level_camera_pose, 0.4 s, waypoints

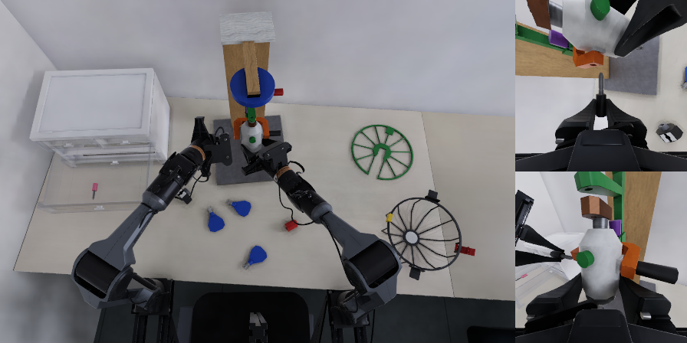R 2 841 426, -58 23 79, 82 15 55, 58. L -116 815 424, 20 69 70, 7 70 -71, 15. Camera 1088, 2 93 37, 100 -2 0
R501710356442523579582515555058 L471704356520569570507570429015

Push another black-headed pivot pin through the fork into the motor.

R500709356442520579581516556016 L471702357520568571508571430000
